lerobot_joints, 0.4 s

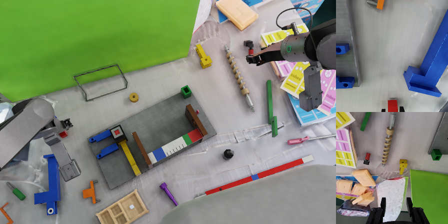R joints 110 79 -129 -120 -63 -34 37, 422 -284 245, 50 8 -86, -16 99 0, 38. L joints -71 43 113 -72 47 -26 -38, 468 289 31, 22 6 -97, -17 99 2, 27. Camera 117 64 928, 32 -11 -94, -32 -95 0
{"right_j1.pos": 110.0, "right_j2.pos": 78.6, "right_j3.pos": -128.6, "right_j4.pos": -120.0, "right_j5.pos": -63.1, "right_j6.pos": -33.7, "right_j7.pos": 37.2, "right_grip.pos": 54, "left_j1.pos": -70.6, "left_j2.pos": 42.9, "left_j3.pos": 112.6, "left_j4.pos": -71.6, "left_j5.pos": 47.4, "left_j6.pos": -25.7, "left_j7.pos": -37.5, "left_grip.pos": 38}

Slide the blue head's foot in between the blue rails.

{"right_j1.pos": 110.0, "right_j2.pos": 78.6, "right_j3.pos": -128.6, "right_j4.pos": -120.0, "right_j5.pos": -63.1, "right_j6.pos": -33.7, "right_j7.pos": 37.2, "right_grip.pos": 54, "left_j1.pos": -75.6, "left_j2.pos": 48.9, "left_j3.pos": 110.9, "left_j4.pos": -80.4, "left_j5.pos": 42.7, "left_j6.pos": -26.7, "left_j7.pos": -43.3, "left_grip.pos": 53}
